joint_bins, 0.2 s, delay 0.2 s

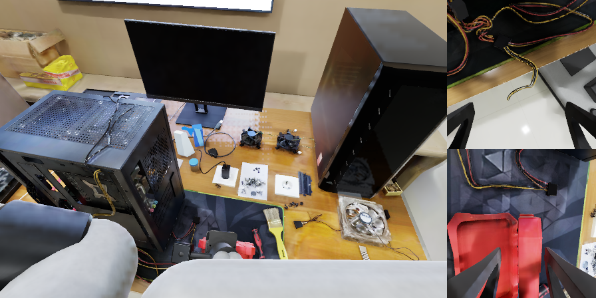R joints -2 26 -85 -121 -42 77 -10, 283 85 92, 50 25 -83, 86 -11 49, 43. L joints 26 125 -47 -119 49 -35 1, 184 398 92, 42 -29 -86, -57 -82 0, 88. Torso joints 720. Base. Camera 64 57 689, 70 0 -72, 1 -100 0

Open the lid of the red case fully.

128 128 128 128 128 128 128 78 128 128 128 128 128 128 128 255 128 128 128 128
